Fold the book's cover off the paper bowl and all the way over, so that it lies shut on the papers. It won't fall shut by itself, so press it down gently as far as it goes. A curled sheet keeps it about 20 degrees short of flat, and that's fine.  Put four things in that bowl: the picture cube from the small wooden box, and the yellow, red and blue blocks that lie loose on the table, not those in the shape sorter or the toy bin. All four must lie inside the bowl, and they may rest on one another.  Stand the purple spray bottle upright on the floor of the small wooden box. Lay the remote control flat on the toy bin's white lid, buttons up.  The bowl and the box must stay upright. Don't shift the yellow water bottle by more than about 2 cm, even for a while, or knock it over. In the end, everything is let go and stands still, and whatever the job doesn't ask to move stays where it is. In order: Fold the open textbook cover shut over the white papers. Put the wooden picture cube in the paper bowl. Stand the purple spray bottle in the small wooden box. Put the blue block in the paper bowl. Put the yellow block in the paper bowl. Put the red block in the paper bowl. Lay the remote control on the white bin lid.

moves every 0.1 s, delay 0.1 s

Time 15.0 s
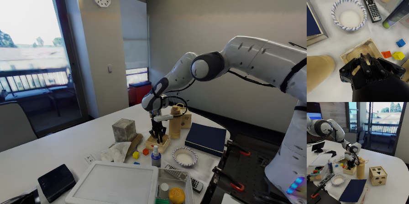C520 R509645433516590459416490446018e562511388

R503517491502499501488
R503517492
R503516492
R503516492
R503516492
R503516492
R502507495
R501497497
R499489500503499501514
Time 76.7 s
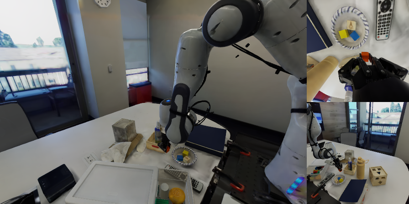C520 R521638408503598520429516432032e553479354

R550488482
R536493489
R526497493
R514504496
R506511498
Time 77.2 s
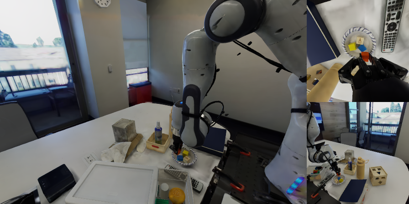C520 R536639404504598521429517432032e555477356

R504515497
R504519498
R503518499
R503517500
R505511498
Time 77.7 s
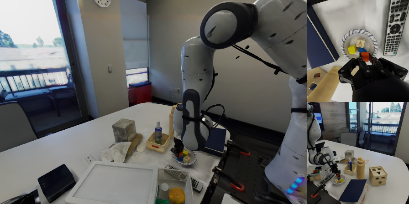C520 R537644404504598520429517432032e553481358

R507506496
R506502496
R505500496
R505499496
R505499496
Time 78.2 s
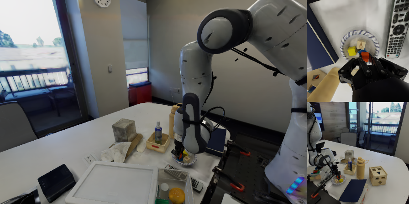C520 R538647404504598521429517432032e552484359

R505499496499501500514
R505499496499501500511
R505499496499501500511
R504499497
R502498497
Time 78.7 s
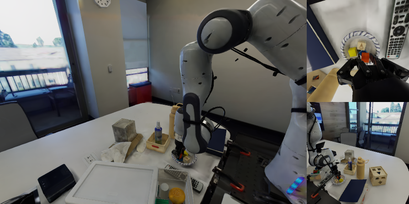C520 R539647403504598520429517432043e552484359

R500498498
R499497499
R498497499
R499497500
R499497500
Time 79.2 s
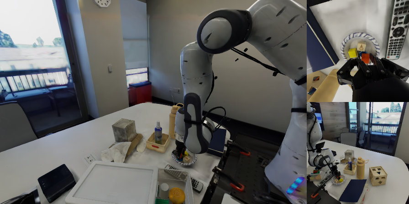C520 R539647403504598520428517432043e552484360

R499497500
R499497500
R500498499
hold
hold
hold
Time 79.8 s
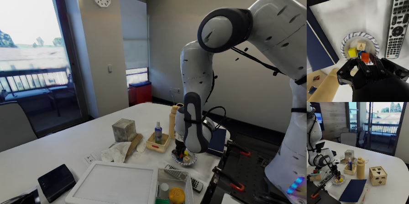C520 R539646403504598520428516433043e553483360

hold
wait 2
R500484500
R500469500
R495456493496499498511
R491449487492498495511
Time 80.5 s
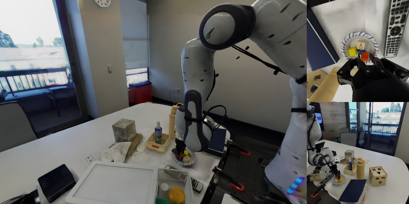C520 R538643403503598520428516433044e555480359

R480449472482495491528
R471451461474494487520
R465466455471493487523
R462480459472494488513
R470499469479495492500
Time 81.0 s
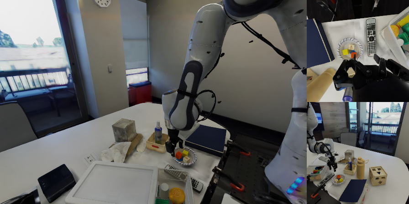C520 R531627389517598495433508427075e566464357

R476513474484497494500
R484519484489499497500
R489519491493500499500
R491516497495500500500
R493512500496501500500
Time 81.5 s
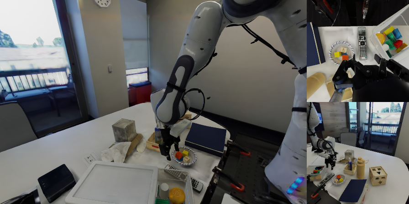C520 R526626381525595483436503423077e566465359

R492510500496501501500
R492509500496501501500
R493508500497501501500
R495507500
R497504500
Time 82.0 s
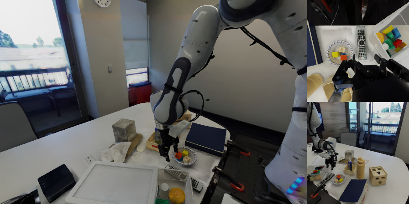C520 R525628381524595480436500424077e565467360

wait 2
R501498500
R501498500
R502498500
R502498500
R502498500
R502498500
R502498500
R502498499
R501498499
R501498499
R501498499
R501498499
R502498499
R502498499
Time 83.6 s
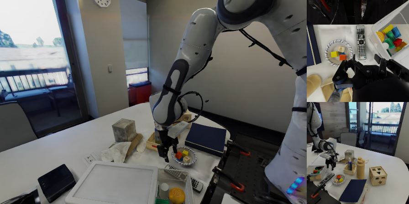C520 R524629381524595479435499424077e564468361

hold
hold
hold
hold
hold
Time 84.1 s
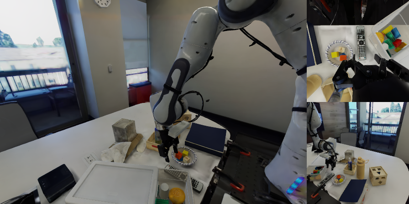C520 R524628380524595479435499424077e565468361

R500513499
R500524497
R502537495
R503548494
R504553493
R503554494
R500548496
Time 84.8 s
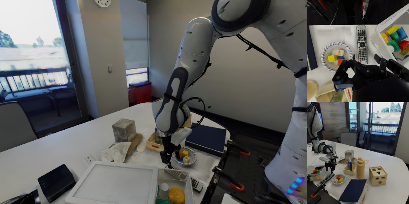C520 R528638378525595479435500424077e561473363

R497542498
R495535500
R494530501
R496523501500500501494
R498518500500500501494
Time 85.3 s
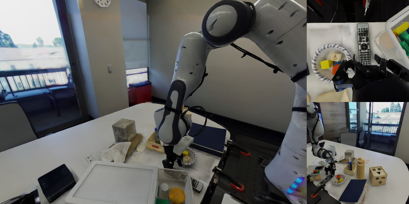C520 R530648376526594479435501424076e557481365

R497514500
R496512501
R495511502
R495511502
R495511502
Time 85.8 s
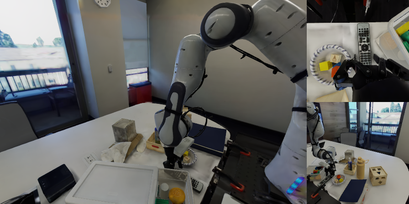C520 R531650376526594479435501424071e556482365

R495510501
R496508501500500501470
R496505501500500501470
R498502501500500501460
R499499501500500500460
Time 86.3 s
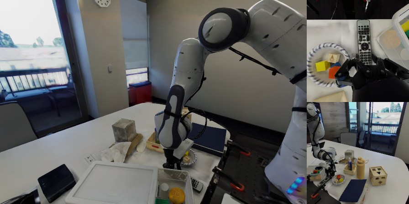C520 R530652376525595480435500424054e555484366

R500496500500500500460
R500495500500500500460
R500495500500500500460
R500495500
R500495500
R500495500
R500495500
R500495500
R501495500
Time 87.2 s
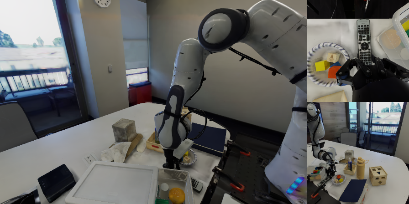C520 R530653376524595480435500424050e555485366

R501496500
R502496499
R503497499
R503498498
R504498498
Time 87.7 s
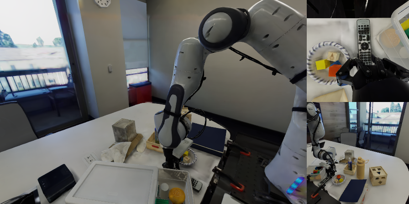C520 R529652376524595480435500424050e555484366

R504498498
R503498498
R502499499
hold
hold
hold
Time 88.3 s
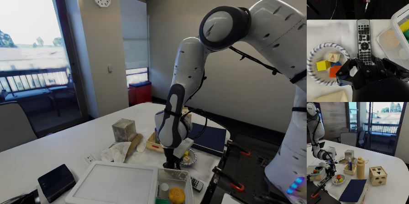C520 R530651376524595480435500424050e555484366

hold
R500498500
R500497500500499500490
R501497500500497500490
R503498500500495499490
R504499500500494499490
R505499501500494499490
R504493502501495499490
R503487502501496499490
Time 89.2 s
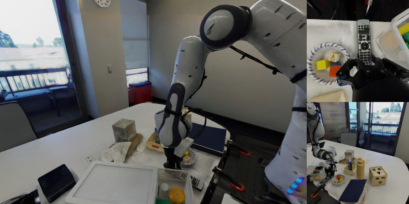C520 R531651375525594479438499421050e556482366

R502474503501497499490
R502463503501497499490
R496454513502494499490
R491449523502490500490
R478444530502484500490
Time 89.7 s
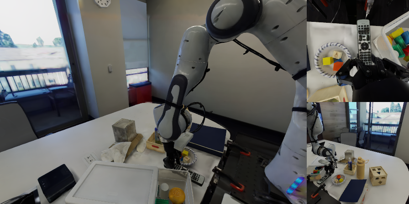C520 R529641376526594479441498419050e560476364

R467441532503479500490
R451443519503475500490
R438447506503473499490
R428457486503475499490
R422467471503478499490
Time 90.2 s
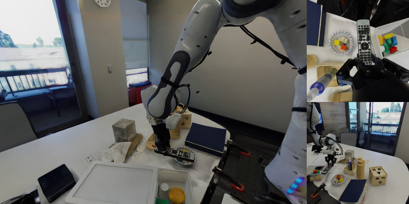C520 R515618382529595486464498407050e565466358

R420478462503485499490
R420487459503491499490
R421497459503496499490
R420505460503499498490
R424513463503501498490
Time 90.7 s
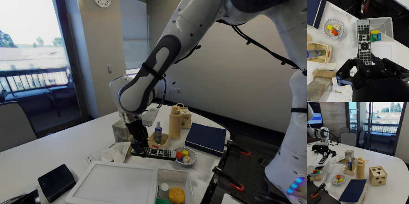C520 R489605364530595491480497402050e561467349

R426518465503502498490
R433522470503502499490
R439524474503502499490
R448525479503502499490
R455525483503502499490
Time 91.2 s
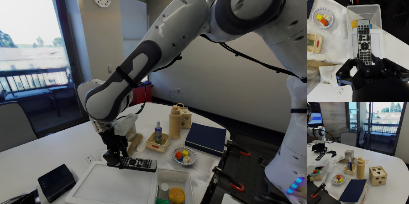C520 R469606350531595492481497402050e551479345

R463528490503502499490
R469532494503502499490
R476535498503503499490
R481537500503503500490
R485536500503502500490
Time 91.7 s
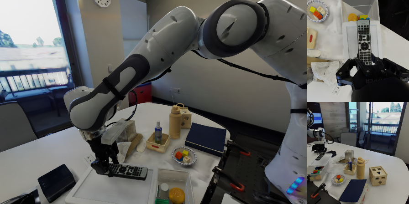C520 R460612346531594491481497402050e545490344

R488534500503502500490
R488530500504502500490
R489528500504502501490
R493523499504501501490
R498519498504501501490
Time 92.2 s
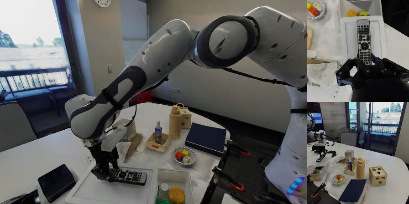C520 R460619346533594490480497402050e543495344

R497516499504501502490
R496515499504501502490
R496514499504501502490
R496513499504501502490
R496513499504501502490
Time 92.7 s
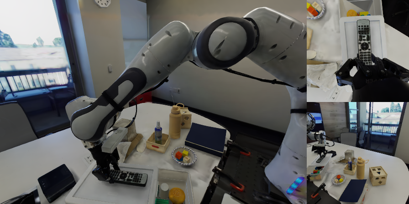C520 R460620346533594490480497402050e542496344

R496513499504501502490
R497512499504501501524
R498509501504501500524
R498506503503500500524
R498503504502500500517
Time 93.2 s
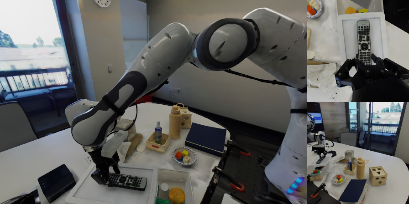C520 R460622345532595492479499402061e542497343

R497502504501500500508
R498501502
R497501501
R497501500
R498501500
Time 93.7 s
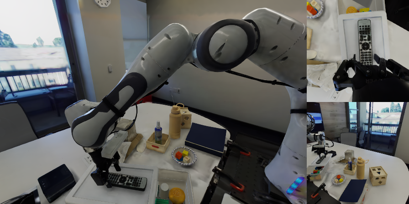C520 R460623346531595494479500402074e542497343

hold
hold
hold
hold
R501498499
